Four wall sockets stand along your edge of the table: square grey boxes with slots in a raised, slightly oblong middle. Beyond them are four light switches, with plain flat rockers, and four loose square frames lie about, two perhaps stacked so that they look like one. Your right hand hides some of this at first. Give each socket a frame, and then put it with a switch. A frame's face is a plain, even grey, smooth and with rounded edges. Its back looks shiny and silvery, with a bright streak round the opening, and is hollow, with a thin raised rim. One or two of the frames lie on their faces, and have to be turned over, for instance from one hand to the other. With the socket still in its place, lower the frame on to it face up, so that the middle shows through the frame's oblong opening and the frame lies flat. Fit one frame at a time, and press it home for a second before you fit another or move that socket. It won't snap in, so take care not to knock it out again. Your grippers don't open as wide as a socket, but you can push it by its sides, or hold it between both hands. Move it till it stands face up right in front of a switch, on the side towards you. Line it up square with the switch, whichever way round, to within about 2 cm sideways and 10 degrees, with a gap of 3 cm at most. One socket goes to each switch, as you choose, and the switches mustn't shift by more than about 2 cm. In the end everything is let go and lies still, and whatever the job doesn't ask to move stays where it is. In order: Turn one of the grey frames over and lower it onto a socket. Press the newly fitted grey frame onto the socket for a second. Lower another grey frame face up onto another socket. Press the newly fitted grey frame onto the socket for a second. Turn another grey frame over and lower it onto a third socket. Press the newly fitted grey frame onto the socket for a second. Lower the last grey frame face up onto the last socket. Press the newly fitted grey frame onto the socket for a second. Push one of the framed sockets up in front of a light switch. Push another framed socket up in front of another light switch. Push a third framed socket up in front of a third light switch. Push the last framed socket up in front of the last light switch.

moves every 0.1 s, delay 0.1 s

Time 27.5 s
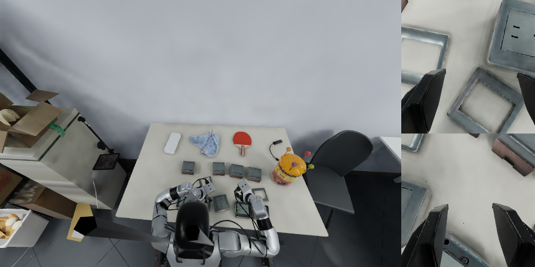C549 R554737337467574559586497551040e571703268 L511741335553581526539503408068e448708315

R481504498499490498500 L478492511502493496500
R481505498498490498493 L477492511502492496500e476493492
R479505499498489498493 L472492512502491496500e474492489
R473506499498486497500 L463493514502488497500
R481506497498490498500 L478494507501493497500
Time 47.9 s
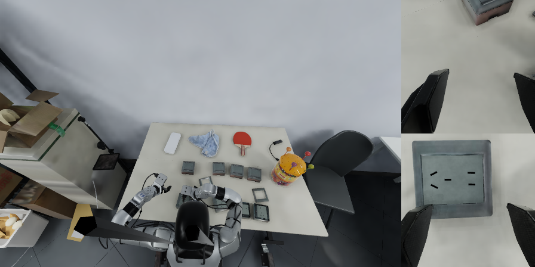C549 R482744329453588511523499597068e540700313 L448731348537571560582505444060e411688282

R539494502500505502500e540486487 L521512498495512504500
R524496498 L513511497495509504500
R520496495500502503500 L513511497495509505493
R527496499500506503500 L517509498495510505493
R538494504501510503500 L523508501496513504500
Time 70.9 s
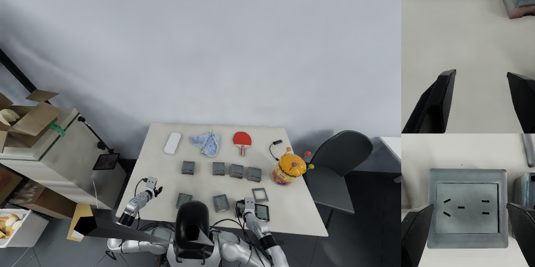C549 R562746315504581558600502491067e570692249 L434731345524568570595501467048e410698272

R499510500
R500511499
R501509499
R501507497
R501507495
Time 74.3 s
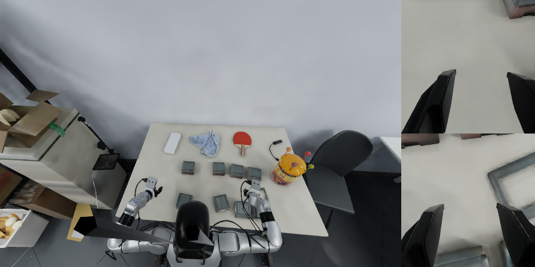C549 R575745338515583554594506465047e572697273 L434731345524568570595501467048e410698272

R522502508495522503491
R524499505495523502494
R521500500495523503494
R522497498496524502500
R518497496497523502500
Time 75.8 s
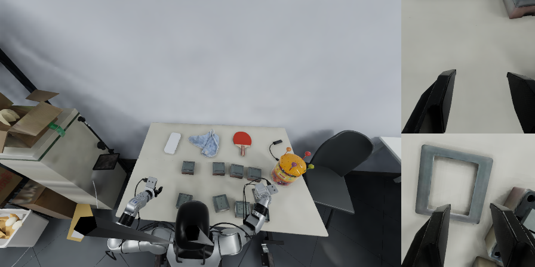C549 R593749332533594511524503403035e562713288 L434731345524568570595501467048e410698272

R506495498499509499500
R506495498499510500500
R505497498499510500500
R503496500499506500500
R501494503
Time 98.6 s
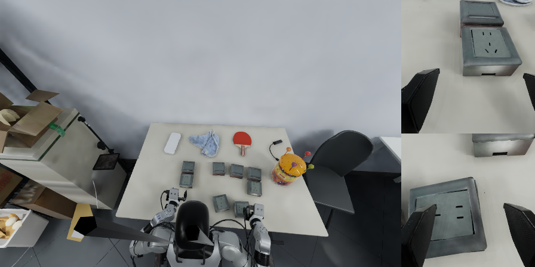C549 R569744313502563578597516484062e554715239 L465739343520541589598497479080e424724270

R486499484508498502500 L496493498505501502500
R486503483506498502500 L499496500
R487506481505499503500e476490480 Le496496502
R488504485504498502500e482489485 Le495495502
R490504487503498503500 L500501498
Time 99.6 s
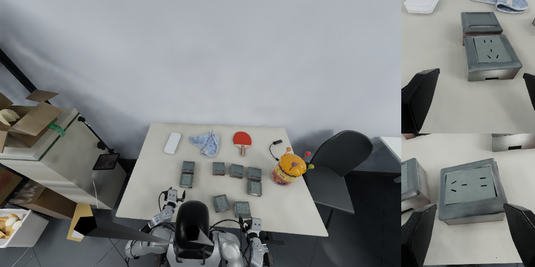C549 R561743303497548588597522491062e537711226 L464737342521536591597501477080e421721269

R495506490
R496506493
R497505495
R498506494498501502500
R498506494498501502500
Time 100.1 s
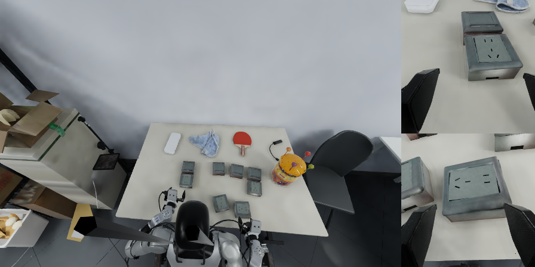C549 R560743302497546589597522492062e535711225 L464737342521536591597501477080e421721269

R498506495498501502500
R498504496
R499502498
R499501498
hold
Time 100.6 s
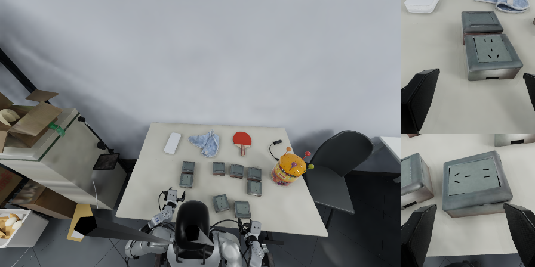C549 R559744301497547588597523491062e534710225 L464737342521536591597501477080e421721269

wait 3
R501509499492498500500
R501518497485497499500
R502524498487497499500
R501525499493499500500
R502521503
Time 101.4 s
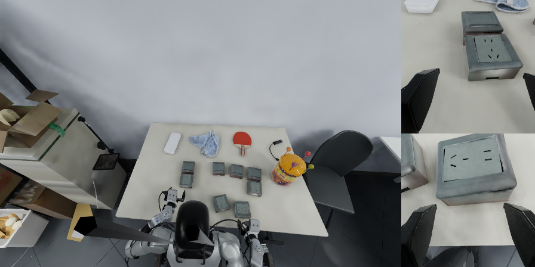C549 R559750300494558581597522492062e539710226 L464737342521536591597501477080e421721269

R502514507
R502506513
R503503515500498499500
R505502520500490500500
R508501524500483500500
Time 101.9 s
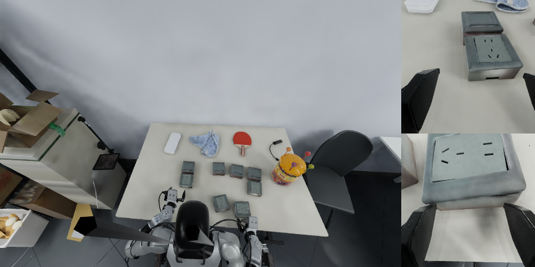C549 R560754304492559580597522494062e542714230 L464737342521536591597501477080e421721269

R508500527500480500500
R508500527500482500500
R505500527500484500500
R503500528500485499500
R499500528500491499500
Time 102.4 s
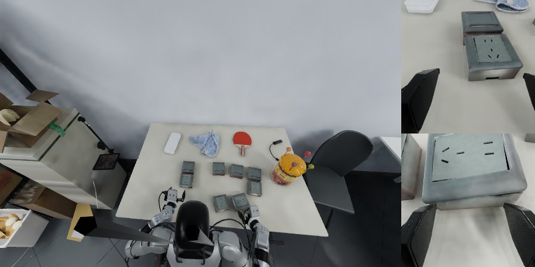C549 R562755316469559575595522521062e556716242 L464737342521536591597501477080e421721269

R497501528500497499500
R492500528500506500500
R491500527499512499500
R489498528500517500500
R487496528501519500500
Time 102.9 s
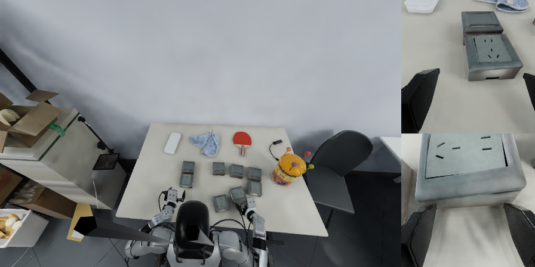C549 R560756327473561575596522517062e558720251 L464737342521536591597501477080e421721269

R492496519501513500500
R494496517500511500500
R496496519500512499500
R493495521501513500500
R495496513501508500500
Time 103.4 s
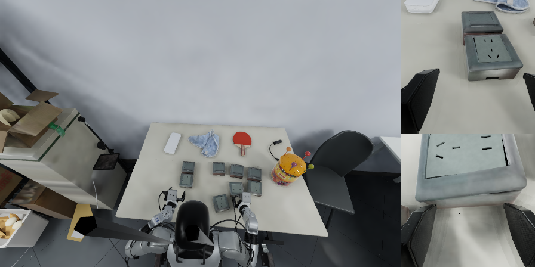C549 R556756335490561578597522495062e552727258 L464737342521536591597501477080e421721269

R497496511501505499500
R498495513502504499500
R496495515502504500500
R497495514502504500500
R498496513501504500500
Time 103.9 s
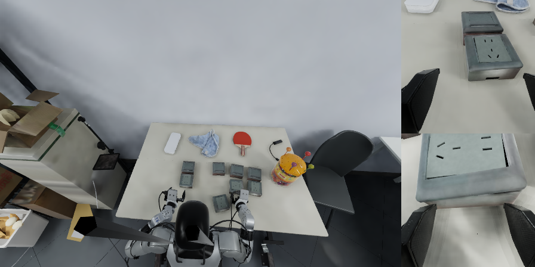C549 R556756339498561579597521486062e549730263 L464737342521536591597501477080e421721269

R498496513502504500500
R498496511502503499500
R498496508
R499494507
R499494507
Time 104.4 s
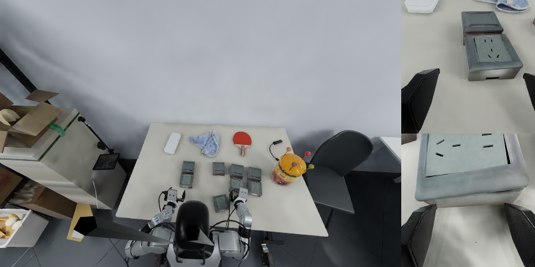C549 R555756341502562579596521481062e547732265 L464737342521536591597501477080e421721269

R499494507
R498494507
R499495505
R499497503
R500498502
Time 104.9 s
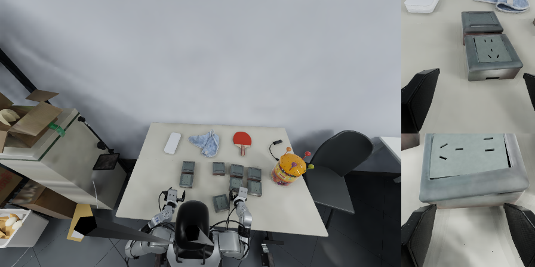C549 R555755343502561580596521482062e547732266 L464737342521536591597501477080e421721269

R500498501
hold
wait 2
R499491493
R498483485
R490480475501499501500
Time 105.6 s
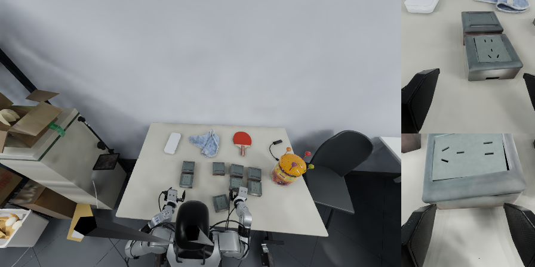C549 R555753342503560580596520482062e546732265 L464737342521536591597501477080e421721269

R483483468501498501500
R482487471502497500500
R480490471505494498500
R477495469508492497500
R475495471510491496500e495478443
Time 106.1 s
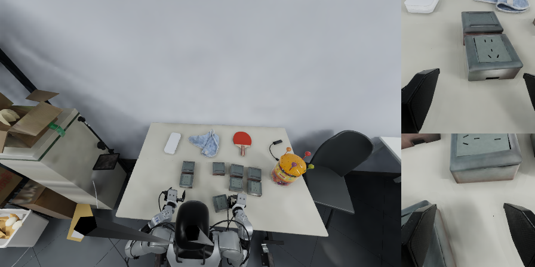C549 R549748329500558582597519486062e543731254 L464737342521536591597501477080e421721269

R475493474514489495500e493470444
R475492476516487495500
R481493483513490496500
R483494487512490496500
R485497486510491496500
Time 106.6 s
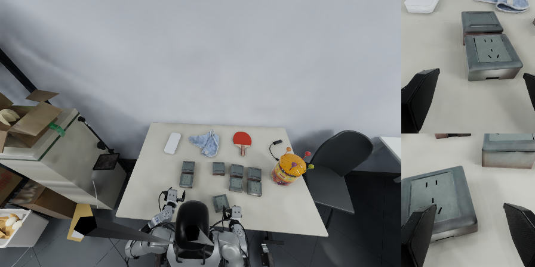C549 R540746319492543590599513503062e539720233 L464737342521536591597501477080e421721269

R487500482509492496500
R490500488507494497500
R492500489505495497500
R493501489504495498500e499491493
R493502488503496498500
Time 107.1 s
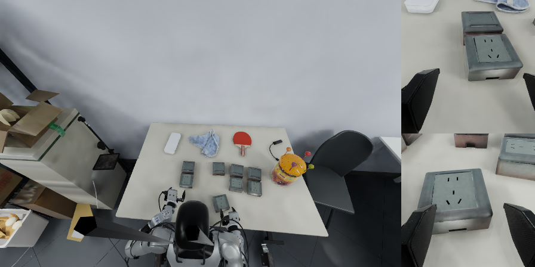C549 R536745315485533593599505514062e535715228 L464737342521536591597501477080e421721269

R493502489503496498500
R494503489503496499500
R494503489503496499500
R495503490502497499500
R497503492
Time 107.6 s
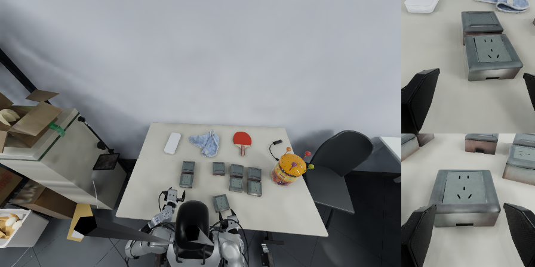C549 R533745312479527594598500521062e535713227 L464737342521536591597501477080e421721269

R498503494
R499504495
R499504495
R500504495
R500504495
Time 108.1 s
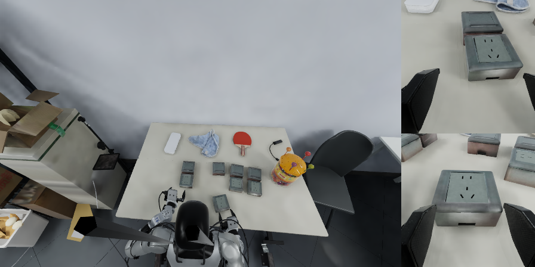C549 R533745311479526594597499522062e535713227 L464737342521536591597501477080e421721269

R500503497
R500502498
hold
hold
hold
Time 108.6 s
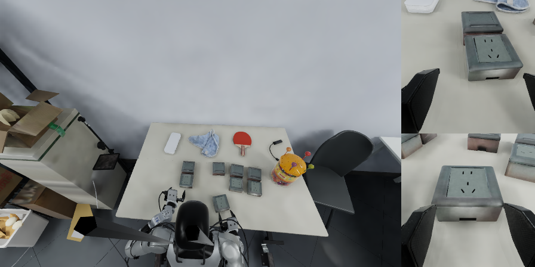C549 R533745310479527594598500522062e534712226 L464737342521536591597501477080e421721269

hold
R500503500492501498500
R500506500485501496500
R499511500480501495500
R500515499479501495500
R501520499486501496500
R501522499493500498500
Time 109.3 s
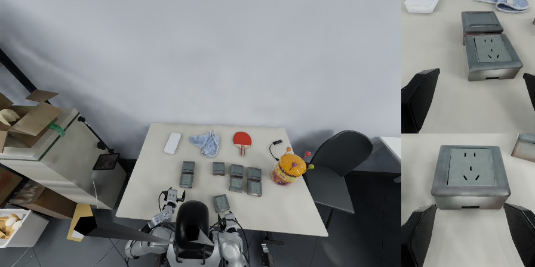C549 R532749310480548586598501522062e537712227 L464737342521536591597501477080e421721269

R500517505
R498509511
R496503517500503499500
R495503519499505499500
R492501523499509500500
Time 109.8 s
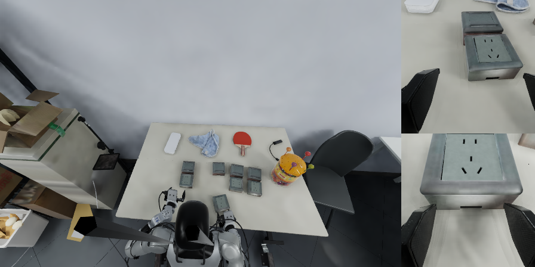C549 R531754314482551584598501520062e538718232 L464737342521536591597501477080e421721269

R491500526500511499500
R491501527499513499500
R492501527499512499500
R494501527499511499500e488522532
R495501528499510499500e488519533
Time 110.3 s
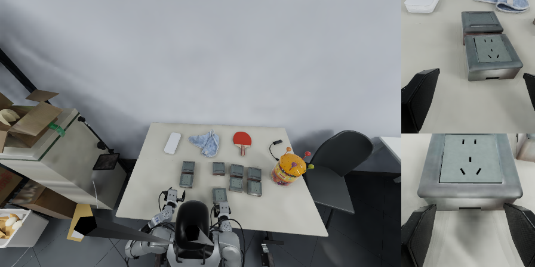C549 R529754326497551586600502502062e532728242 L464737342521536591597501477080e421721269

R496503528498508499500
R496503529498506500500
R499502518498503499500
R502502516499500499500
R502500517500498500500
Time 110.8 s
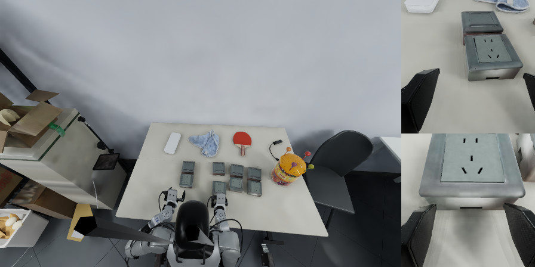C549 R528755337506552585600500493062e529734255 L464737342521536591597501477080e421721269

R501498521501497500500
R500498514
R500499511
R500498511500498500500
R499497513
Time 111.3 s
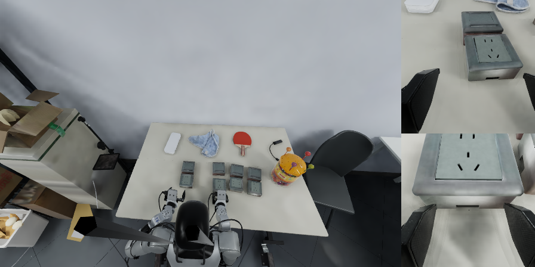C549 R529756342505552585600500494062e530735261 L464737342521536591597501477080e421721269

R499496512
R499496512
R499496512501498501500
R499496511
R499496508
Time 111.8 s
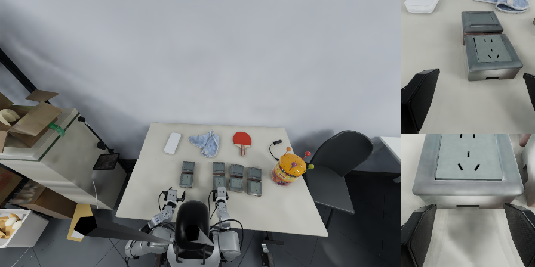C549 R529756346504553585600500496062e531736265 L464737342521536591597501477080e421721269

R499496506
R498495505
R498495505
R498494505
R498494505
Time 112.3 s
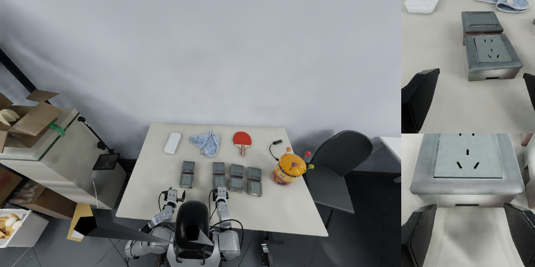C549 R530756346503553584600500496062e531736266 L464737342521536591597501477080e421721269

R498495504
R499497502
hold
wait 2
R500491493
R500484486
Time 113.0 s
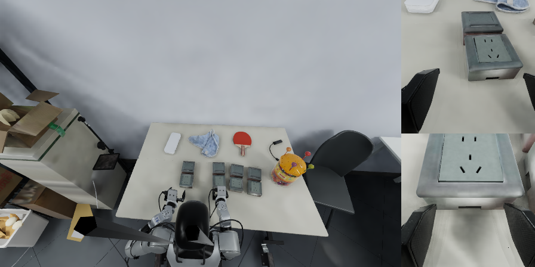C549 R529755347502552585600500497062e531736266 L464737342521536591597501477080e421721269

R504474482503500500509
R508469482506500500509
R515466482512500500516
R520466481516500500512
R515476488513500500507
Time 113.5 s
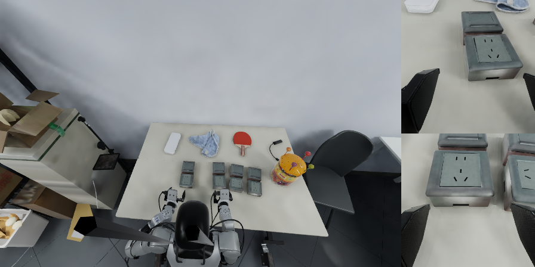C549 R532744340503545589600500497077e533735261 L464737342521536591597501477080e421721269

R506484497509500500500
R501494501503500500500
hold
R501502499
R501502499
